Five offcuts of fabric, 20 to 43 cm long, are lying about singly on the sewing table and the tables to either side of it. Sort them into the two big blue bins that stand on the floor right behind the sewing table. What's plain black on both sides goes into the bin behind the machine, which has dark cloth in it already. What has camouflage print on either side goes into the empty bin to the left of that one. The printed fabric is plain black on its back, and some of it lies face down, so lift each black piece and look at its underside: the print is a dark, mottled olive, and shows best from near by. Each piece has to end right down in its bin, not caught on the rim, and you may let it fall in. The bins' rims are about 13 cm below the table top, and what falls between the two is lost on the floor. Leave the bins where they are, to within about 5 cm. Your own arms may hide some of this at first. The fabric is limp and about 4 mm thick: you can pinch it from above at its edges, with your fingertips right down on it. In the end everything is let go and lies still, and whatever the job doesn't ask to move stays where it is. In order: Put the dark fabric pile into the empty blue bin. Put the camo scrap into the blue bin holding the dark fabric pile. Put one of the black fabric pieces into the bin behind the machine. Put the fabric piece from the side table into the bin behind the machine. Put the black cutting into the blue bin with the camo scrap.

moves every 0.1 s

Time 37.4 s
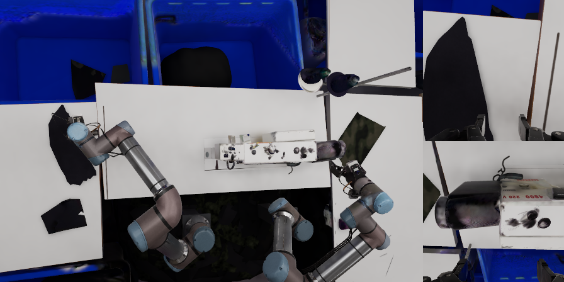C576 R729809240500586550400501499088 L430891266492600499597508523045

L492517444502475488500
L495511464502484493500
L498506479501491496500
L499503488501495498500
L499501495
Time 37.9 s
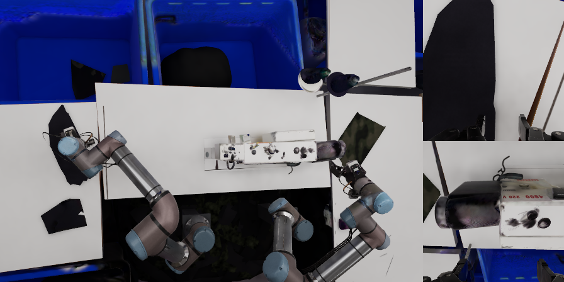C576 R729809240500586550400501499088 L429895255500600500592500539045

L500500497
hold
hold
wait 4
L495506505
L491513509500501500500
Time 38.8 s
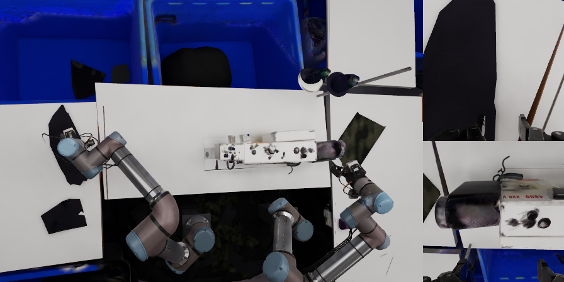C576 R729809240500586550400501499088 L429895254500600500591500540045

L486528514
L482544517499502500500
L484546515
L487544512
L491536507
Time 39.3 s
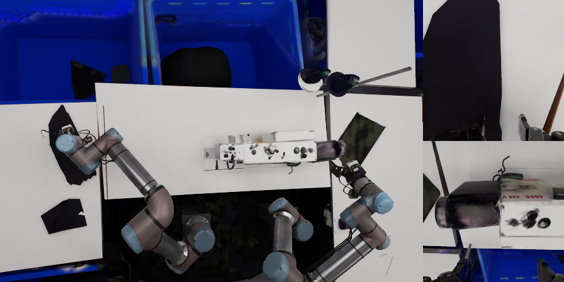C576 R729809240500586550400501499088 L424904258500600500592500539045

L495529504
L497520502500501500495
L498513501500501500495
L499509500500501500483
L500506499500500499483
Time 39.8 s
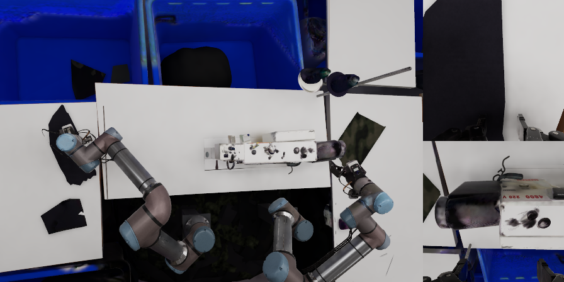C576 R729809240500586550400501499088 L423910259500600500592500539041

L500505499500500499475
L500504499500500499476
L500504500500500500470
L500502500500500500472
L500501500500500500482
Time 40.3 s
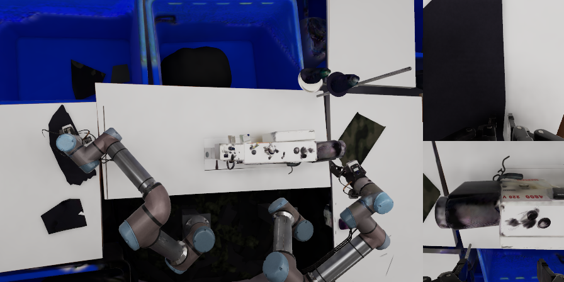C576 R729809240500586550400501499088 L423911259500600500592500539012

L500501500500500500484
L500500500500500500492
L500500500500500500492
L498493499498500504492
L495487499497501508492
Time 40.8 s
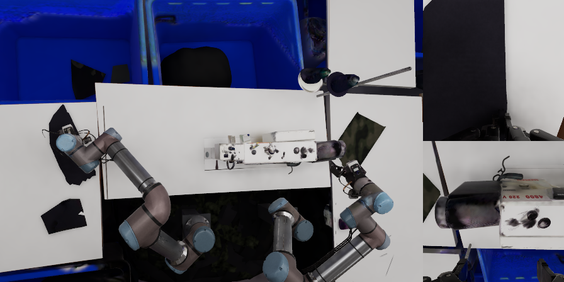C576 R729809240500586550400501499088 L423912259500600500592500539009

L487472498493503519492
L480457499491506528492
L472448500489511538492
L467443501488515544492
L464443504489520548492
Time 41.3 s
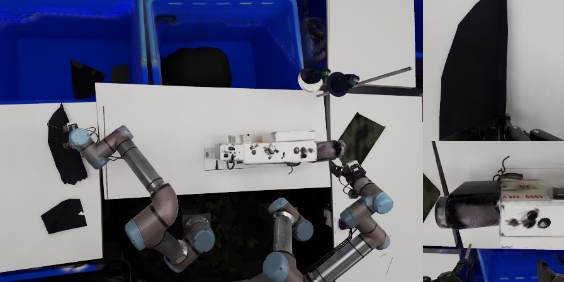C576 R729809240500586550400501499088 L416901258470595490590532529008

L462445507491524550492
L463449509494526550492
L463452510496528550492
L468459510498526545492
L472465508500524540492
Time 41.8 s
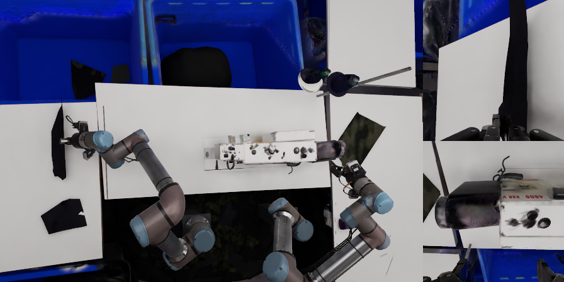C576 R729809240500586550400501499088 L404887261426567499567574502008

L480476506501519531492
L485482504501514523492
L491489502501509515492
L494493500501505509492
L497496500500503504492
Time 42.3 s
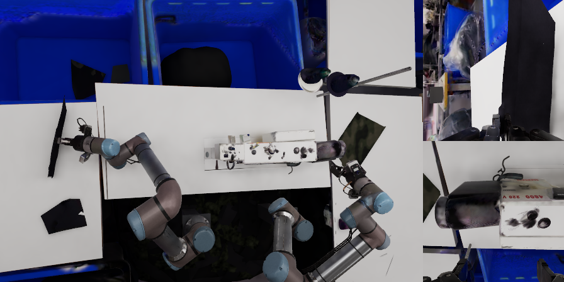C576 R729809240500586550400501499088 L400882262413549510548587494008

L499498500
hold
hold
hold
hold
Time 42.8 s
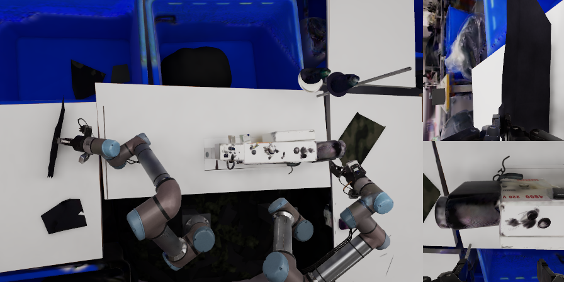C576 R729809240500586550400501499088 L400882262413547512547588493008

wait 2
L507495504500501501492
L514491508500503501492
L534480521501508501492
L552469532501512501492
L570461544501517501492
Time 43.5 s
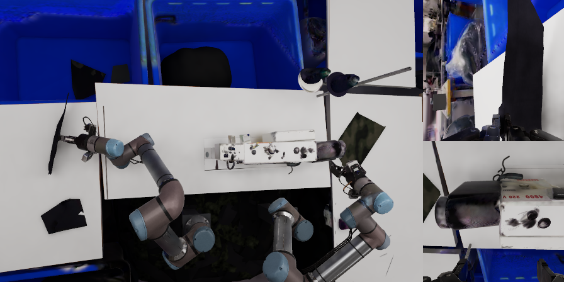C576 R729809240500586550400501499088 L406878267413547516546588491008

L583456552501520501492
L592454556500522501492
L598454559500522500492
L601456560500523500492
L603458561500523499492
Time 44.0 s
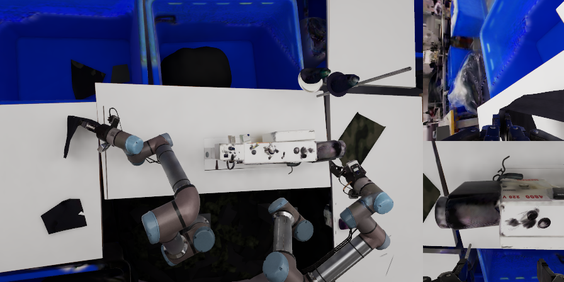C576 R729809240500586550400501499088 L432865285419547535543588481008

L604462562499523498492
L605465562498523497492
L606469563498523497492
L607472563497523496492
L608475563496523496492
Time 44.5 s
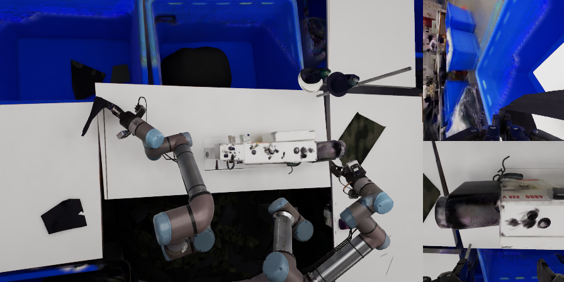C576 R729809240500586550400501499088 L460856303429549551540587471008

L609478563496523495492
L610480563495523495492
L610483563495523495492
L611486562494523495492
L611488562494523496492
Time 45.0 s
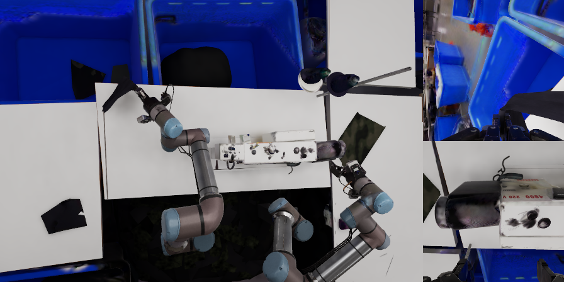C576 R729809240500586550400501499088 L494850326448556564535583456008

L611490562493522496493
L611493562493522496493
L612497562492522496493
L612498561492522496492
L612500561492522497492
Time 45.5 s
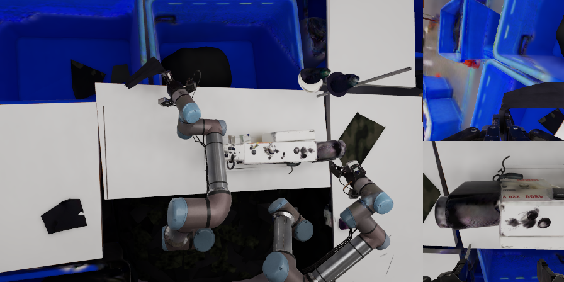C576 R729809240500586550400501499088 L527848346466563570527578443008

L612501560492522497492
L612502560492521498492
L613502560492521498492
L612503559492521498492
L612504559492521499492
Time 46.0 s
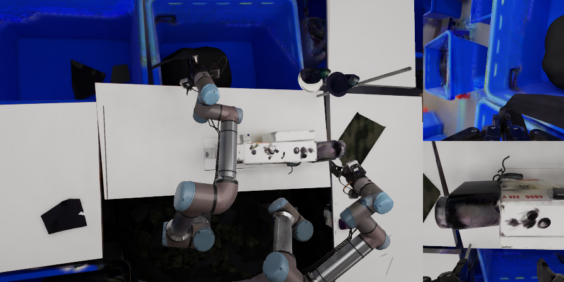C576 R729809240500586550400501499088 L556848364482569570517572433008

L602504553493519499493
L593504548494517499493
L573503537495514500493
L556503529496511500493
L537502518498507500493
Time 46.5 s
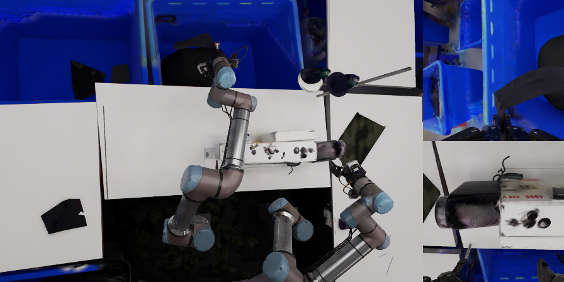C576 R729809240500586550400501499088 L584849380496574567504567426008

L522502511499504500493
L512501506
L507501503
L504501502
L503501501
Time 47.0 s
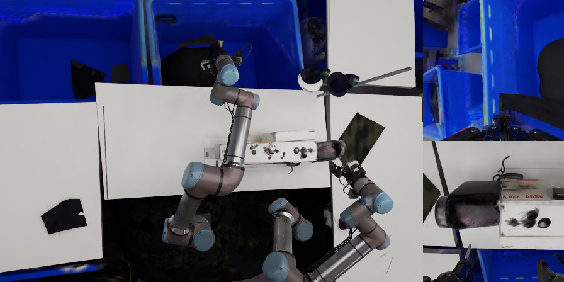C576 R729809240500586550400501499088 L588849382498574567502567426008

hold
hold
hold
hold
hold
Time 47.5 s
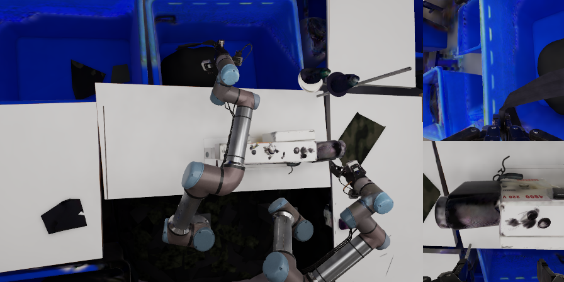C576 R729809240500586550400501499088 L588850382498574567502567426008

hold
hold
hold
hold
hold
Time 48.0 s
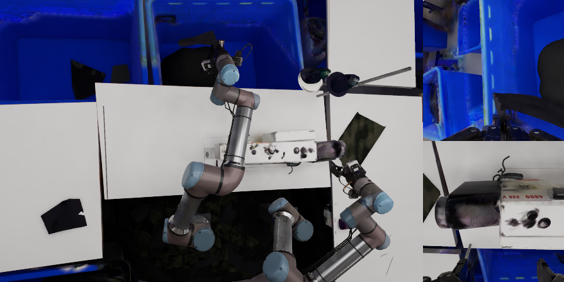C576 R729809240500586550400501499088 L588850382498574567502567426008

hold
hold
hold
hold
hold
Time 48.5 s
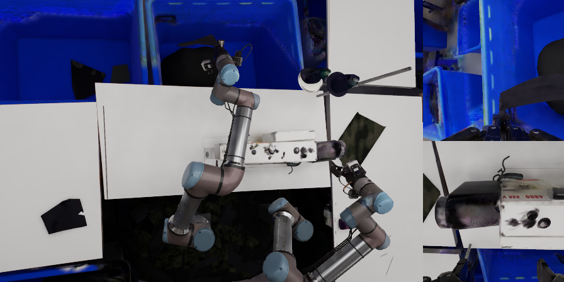C576 R729809240500586550400501499088 L588850382498574567502567426008

hold
hold
hold
hold
hold
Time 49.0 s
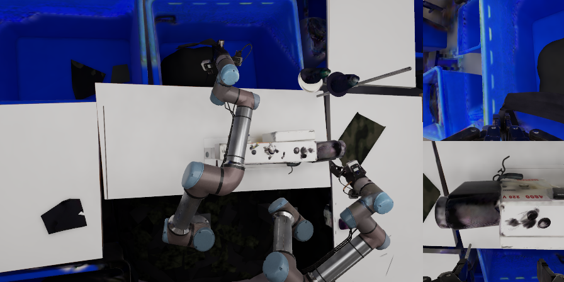C576 R729809240500586550400501499088 L588850382498574567502567426007

hold
hold
hold
hold
hold
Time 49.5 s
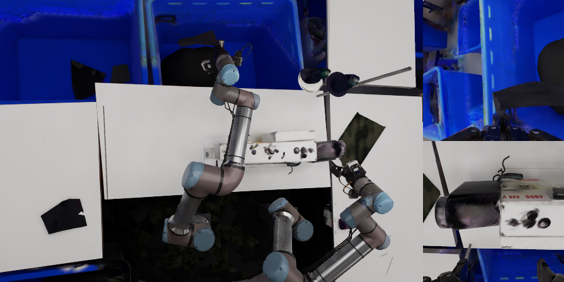C576 R729809240500586550400501499088 L588850382498574567502567426007

hold
hold
hold
hold
hold
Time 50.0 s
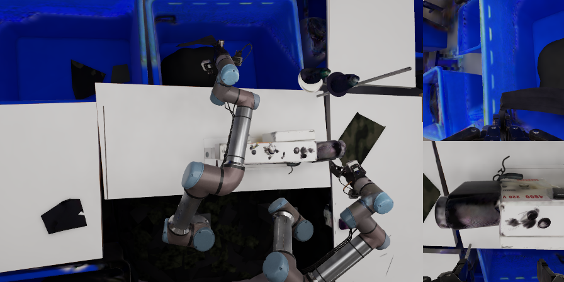C576 R729809240500586550400501499088 L588850382498574567502567426007

hold
hold
hold
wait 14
L500499499500500500538
L500499499500500500538
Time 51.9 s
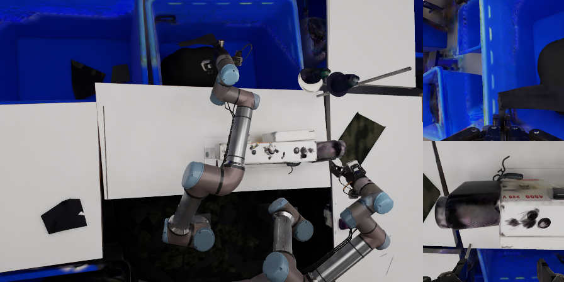C576 R729809240500586550400501499088 L588850382498574567502567426007

L499497497500500500538
L499496496500500500538
L499497496500500500527
L500498497500500500513
L500499498
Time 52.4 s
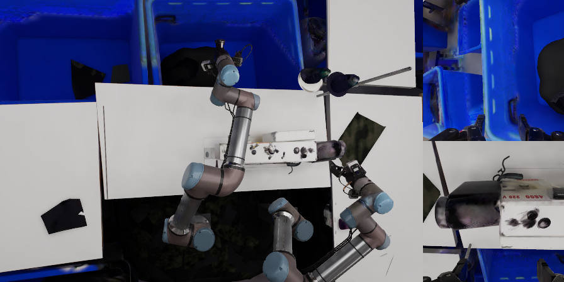C576 R729809240500586550400501499088 L588849382498574567502567426045

hold
hold
hold
hold
hold
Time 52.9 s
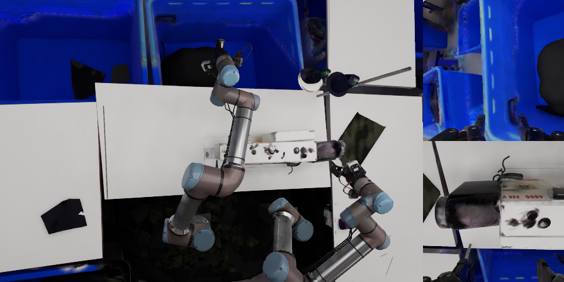C576 R729809240500586550400501499088 L588848381498574567502567426045

hold
hold
hold
hold
hold
